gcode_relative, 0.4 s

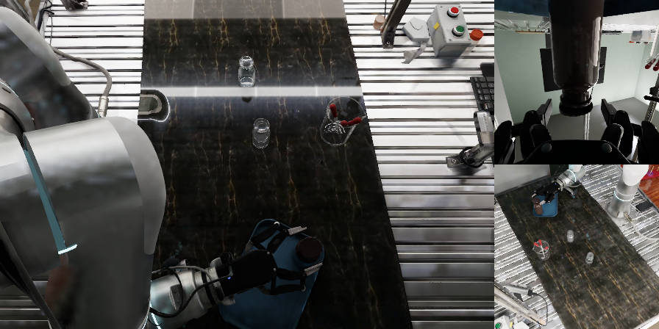R 492 -234 122, 93 35 6, -35 94 0, 66. Camera 374 -344 837, -1 37 -93, 100 0 -1

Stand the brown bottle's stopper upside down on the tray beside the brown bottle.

G91 G1 X0.0 Y0.0 Z0.0 A0.0 B0.0 C0.0 S4.7
